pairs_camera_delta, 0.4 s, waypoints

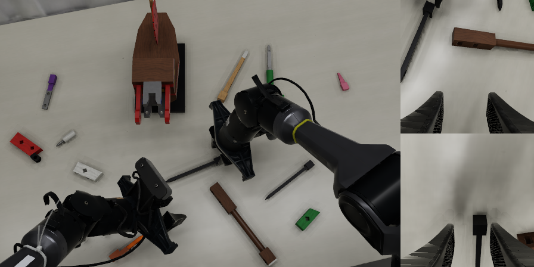R 44 39 907, -23 39 89, 38 88 -29, 32. L -52 143 826, 59 8 80, 57 67 -48, 39. Camera 904, 0 -33 -94

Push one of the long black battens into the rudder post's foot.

R: position x=+2 y=+12 z=+17 rotation rx=-1.3 ry=+1.0 rz=-0.5 grip=-1 | L: position x=+0 y=+0 z=+0 rotation rx=+0.0 ry=+0.0 rz=+0.1 grip=+1
